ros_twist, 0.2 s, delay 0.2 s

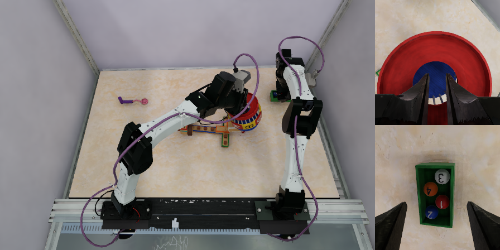R 532 -401 66, 15 -51 -85, -98 6 -21, 83. L 347 -163 219, 41 -77 -49, -71 -61 35, 22. Camera -157 25 959, 50 4 -87, 1 -100 -4

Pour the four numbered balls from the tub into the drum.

right_twist: {linear: {x: 0.000, y: 0.000, z: 0.000}, angular: {x: 0.00, y: 0.00, z: 0.00}}
right_gripper: {position: 0.083}
left_twist: {linear: {x: 0.006, y: -0.003, z: -0.001}, angular: {x: -0.01, y: -0.02, z: -0.01}}
left_gripper: {position: 0.022}
